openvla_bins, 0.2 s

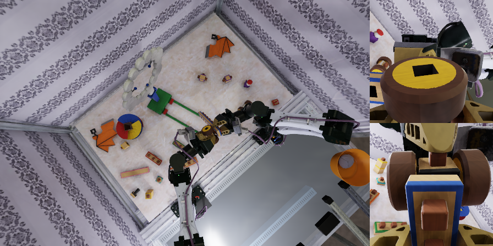R 139 25 728, -89 45 -4, -39 -81 -44, 31. L 108 55 692, 80 -59 9, 33 32 -89, 42. Camera 950, -1 -11 -99

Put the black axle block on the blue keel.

127 128 128 128 128 128 0 126 127 128 127 128 126 0
